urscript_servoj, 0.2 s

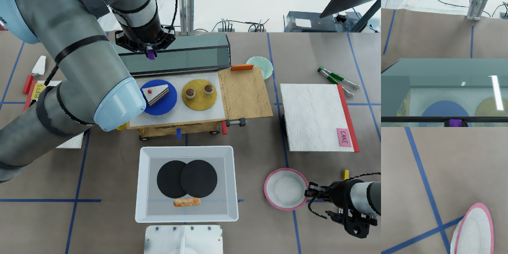R joints 13 -118 125 -39 99 -77, 203 -414 101, 8 19 -98, 37 91 20, 4. L joints -46 -150 -103 -62 -106 -64, 549 66 378, 27 3 -96, 8 -100 0, 17. Camera 177 -26 811, 35 -1 -94, -2 -100 0
servoj([0.2312, -2.0628, 2.1783, -0.6887, 1.7277, -1.3408]) # right
rq_move(244) # right
servoj([-0.7991, -2.6125, -1.7992, -1.0814, -1.8499, -1.1120]) # left
rq_move(204) # left

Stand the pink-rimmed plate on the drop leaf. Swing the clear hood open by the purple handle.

rq_move(255) # right
servoj([-0.8544, -2.6448, -1.7305, -1.0904, -1.9221, -1.0755]) # left
rq_move(255) # left
